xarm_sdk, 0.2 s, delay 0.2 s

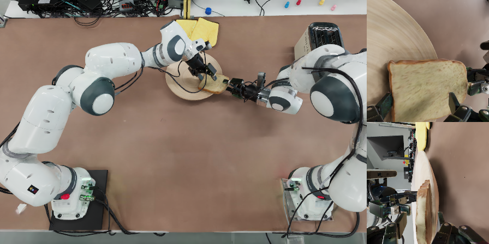R 471 -182 74, 47 84 -26, -11 -24 -96, 51. L 510 -103 60, -32 -57 -76, -37 -66 65, 85. Camera -83 13 1041, 35 2 -94, 0 -100 -2
right.set_servo_cartesian([471.2, -182.1, 73.6, -105.4, -1.4, -28.6])
right.set_gripper_position(508)
left.set_servo_cartesian([509.6, -103.3, 60.2, 139.6, 0.0, -29.4])
left.set_gripper_position(850)

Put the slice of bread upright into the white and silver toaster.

right.set_servo_cartesian([471.5, -179.0, 71.7, -106.6, -0.2, -28.7])
right.set_gripper_position(510)
left.set_servo_cartesian([510.4, -102.9, 58.7, 139.9, 0.2, -29.0])
left.set_gripper_position(847)
